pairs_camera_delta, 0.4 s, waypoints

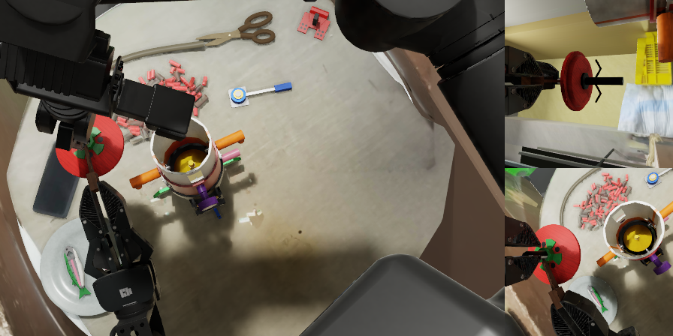R -228 -45 696, -25 16 96, -21 95 -21, 12. L -208 32 709, -29 -95 -7, -95 29 -7, 12. Camera 1005, 0 -22 -98

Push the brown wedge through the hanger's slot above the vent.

R: position x=+0 y=+0 z=+0 grip=-12 | L: position x=-3 y=-9 z=+3 rotation rx=-0.1 ry=-0.1 rz=+0.1 grip=-12
